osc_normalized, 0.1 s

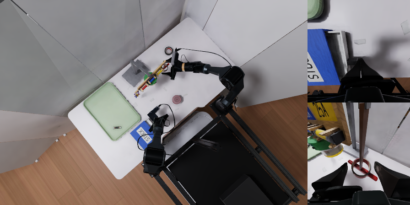R 431 -163 141, 67 57 -47, 64 -77 -1, 75. L 180 101 24, 0 0 -100, 1 -100 0, 0. Camera 179 144 1284, 10 -9 -99, -65 -76 0

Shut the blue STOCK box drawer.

[0.000, 0.000, 0.000, 0.000, 0.000, 0.000, -0.52, -0.002, 0.052, -0.002, 0.000, 0.000, 0.000, 1.00]
